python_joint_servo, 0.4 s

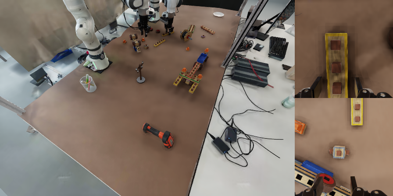R joints 40 -2 21 -141 1 139 -16, 224 -115 154, 0 -1 -100, 97 -23 1, 48. L joints -16 14 -20 -153 20 166 65, 315 269 15, 0 0 -100, -87 49 0, 55. Camera 821 -1087 765, -29 48 -83, 87 49 -2
right.servo_j([0.698, -0.040, 0.363, -2.468, 0.014, 2.425, -0.279])
right.gripper.move(0.048)
left.servo_j([-0.273, 0.236, -0.356, -2.677, 0.357, 2.892, 1.136])
left.gripper.move(0.055)

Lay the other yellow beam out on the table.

right.servo_j([0.697, -0.040, 0.364, -2.468, 0.014, 2.425, -0.279])
right.gripper.move(0.047)
left.servo_j([-0.273, 0.230, -0.356, -2.680, 0.357, 2.892, 1.136])
left.gripper.move(0.014)
